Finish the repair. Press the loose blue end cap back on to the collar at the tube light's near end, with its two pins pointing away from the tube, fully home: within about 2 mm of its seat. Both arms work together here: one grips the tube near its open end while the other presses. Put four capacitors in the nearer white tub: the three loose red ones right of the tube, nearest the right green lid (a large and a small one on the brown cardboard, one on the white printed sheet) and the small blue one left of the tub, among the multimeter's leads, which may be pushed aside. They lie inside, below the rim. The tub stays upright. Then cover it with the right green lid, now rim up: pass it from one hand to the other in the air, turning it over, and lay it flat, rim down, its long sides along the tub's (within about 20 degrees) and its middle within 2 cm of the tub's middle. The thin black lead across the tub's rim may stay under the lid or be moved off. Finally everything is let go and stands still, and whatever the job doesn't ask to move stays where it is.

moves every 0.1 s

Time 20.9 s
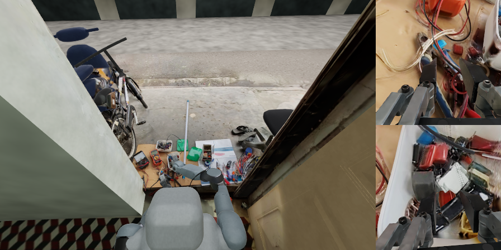C545 R461825436479580556593500536031e544724348 L438819404468555577585481549027e410767272

hold
hold
hold
R500483499
R500467499
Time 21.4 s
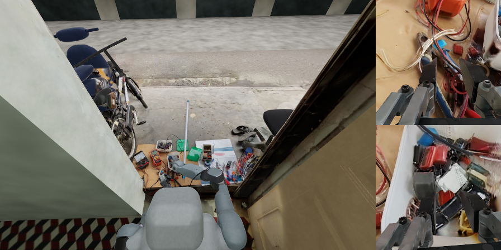C545 R462821436479581555593499536031e547723348 L438819404468555577585481549027e411767273

R518458498500505501500 L499501505495497496500
R534460493499510501500 L497502510491493493500
R551479489498513500500e546503492 L494497519489489490500
R554494486498513501500e544512486 L493500520485486488500
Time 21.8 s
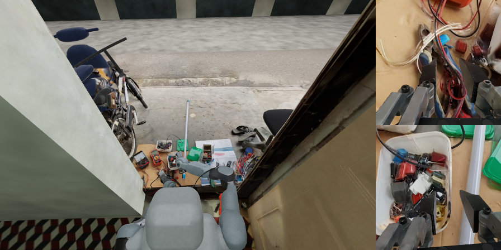C545 R479809434488581558598499521031e562719347 L437821407467570563576481562027e417767281

R560511482497515501508 L491498524485484489500e524494554
R561515483496515500508 L491498524485483490500e521487560
R559516484496515500513 L490502523484483492500
R561517486497516500509e531515478 L491505522484483492500
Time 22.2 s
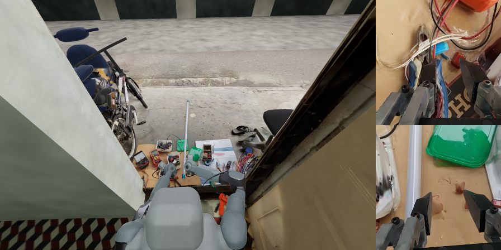C545 R504814429501583556600500499042e576723340 L435821416465587536556488582027e428762304

R555517486497514500509e527516478 L492513515484483494500
R549516487497512500505 L491518509484483495500e512464555
R536510491498509500500 L494521503490491497500e499475534
R527508493499507500500 L489516502497498501500
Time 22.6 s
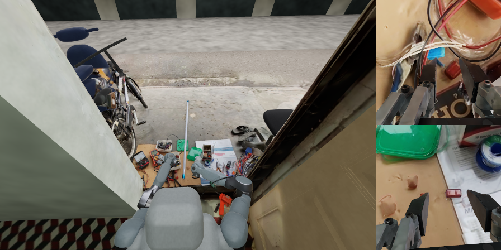C545 R522819425509584553599500483048e584727334 L433827421466593516541499591027e433752322

R512505495499503501500 L495516498
R504503496 L497511499
R500501497 L497506498e487497502
R500501497 L497502496e483497501
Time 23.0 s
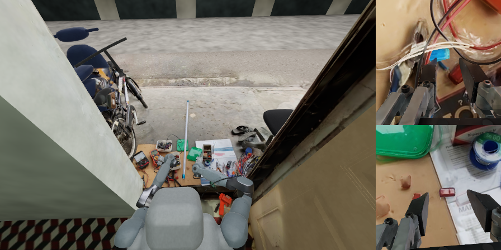C545 R524819424510585552598500482048e586727333 L432830420467593515540500592027e431751322

R501502498 L495501495500500501505
R501502498 L496501494500500501505
R501502498 L498502495
R501502498 L498502497e493499500
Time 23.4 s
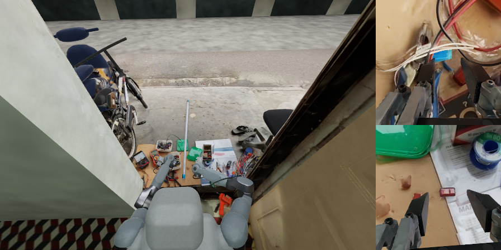C545 R524819424510585552598500482048e586727333 L431830419466593516540499591031e429751321

R501502498 L498502498e494498501
R501502498 L498501498
R501502498 L498501498
R501501499 L498501498
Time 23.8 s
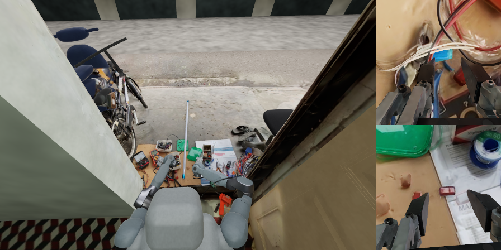C545 R524819424509585552598500482048e586727333 L431830419466593516541500591031e428751322

L498501499
L498502499
L499501499
L499501499
L499501499
L499501499
L499501499
L499501499
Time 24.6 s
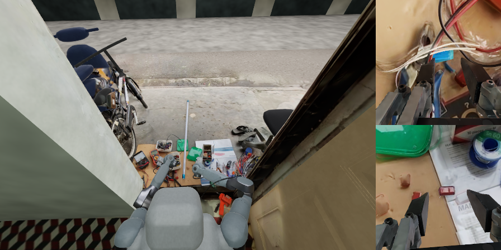C545 R524820424509585552598500482048e586727333 L431831419466593515540500591031e427751321

hold
hold
hold
hold
L498500499
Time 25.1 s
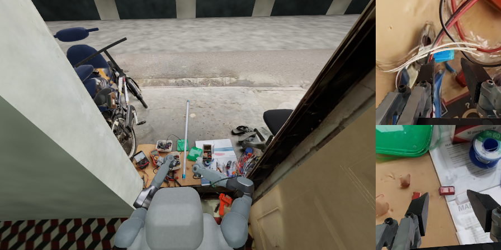C545 R524820424509585552598500482048e586727333 L431831418466593515540500591031e427751321

L496499497
L497500498
L500502500e491495504
L501505500e490493505
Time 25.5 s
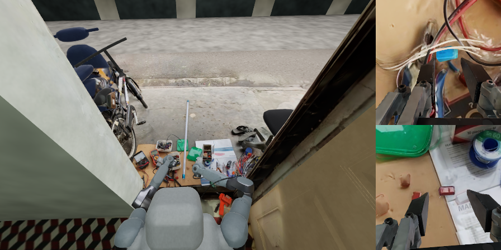C545 R524820424509585552598500482048e586727333 L431832417467593515540500591031e425751321

L497505501
L498505501
L498504500
L499504499499500500480
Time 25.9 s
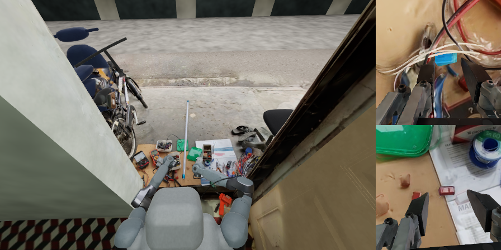C545 R524820424510585552598500482048e586727333 L430832418466593516541499591029e424750322

L500503498499500500480e496497503
L500503497499500500486e495497502
L500503497499500500489
L500503497499500500489
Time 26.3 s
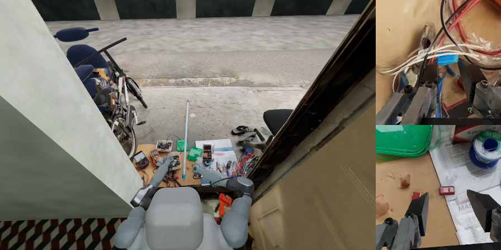C545 R524820424510585552598500482048e586727333 L430832418466593516541500591024e423749323

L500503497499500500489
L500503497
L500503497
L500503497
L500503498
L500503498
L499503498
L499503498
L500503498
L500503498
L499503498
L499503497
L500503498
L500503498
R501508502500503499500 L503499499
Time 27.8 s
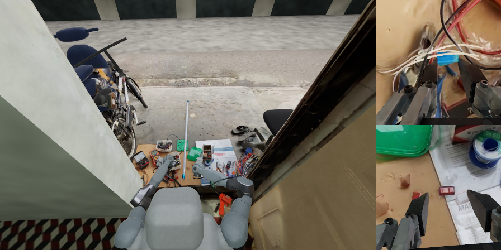C545 R524820424510585552598500481048e585727333 L430832418466593515541500591024e423748323

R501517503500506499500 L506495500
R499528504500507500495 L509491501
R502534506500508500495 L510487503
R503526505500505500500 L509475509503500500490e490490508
